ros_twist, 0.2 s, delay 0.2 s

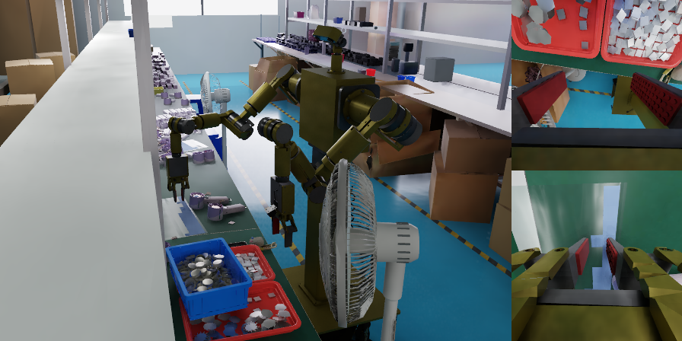R 585 -328 27, 0 0 -100, -100 -3 0, 26. L 409 442 168, 0 2 -100, 2 -100 -2, 83. Camera 949 1676 891, -32 -88 -34, -94 34 0

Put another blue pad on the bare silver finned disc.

right_twist: {linear: {x: -0.005, y: -0.002, z: -0.016}, angular: {x: 0.01, y: -0.02, z: 0.01}}
right_gripper: {position: 0.026}
left_twist: {linear: {x: 0.000, y: 0.000, z: 0.000}, angular: {x: 0.00, y: 0.00, z: 0.00}}
left_gripper: {position: 0.083}
